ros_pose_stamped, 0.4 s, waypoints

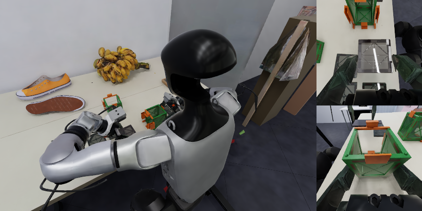R 259 -76 37, 5 91 -42, 100 -6 -1, 73. L 236 118 66, -4 -65 -76, -100 4 2, 74. Camera -175 232 572, 62 -43 -66, -57 -83 0
right_pose: {position: {x: 0.2594, y: -0.0763, z: 0.0372}, orientation: {x: -0.614, y: -0.575, z: -0.392, w: 0.372}}
right_gripper: {position: 0.0731}
left_pose: {position: {x: 0.2362, y: 0.1176, z: 0.0664}, orientation: {x: 0.653, y: -0.674, z: 0.231, w: 0.256}}
left_gripper: {position: 0.0736}

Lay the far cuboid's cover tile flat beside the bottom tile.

right_pose: {position: {x: 0.2617, y: -0.0783, z: 0.0348}, orientation: {x: -0.623, y: -0.571, z: -0.386, w: 0.368}}
right_gripper: {position: 0.0601}
left_pose: {position: {x: 0.2316, y: 0.1498, z: 0.0184}, orientation: {x: 0.639, y: -0.688, z: 0.230, w: 0.255}}
left_gripper: {position: 0.0618}
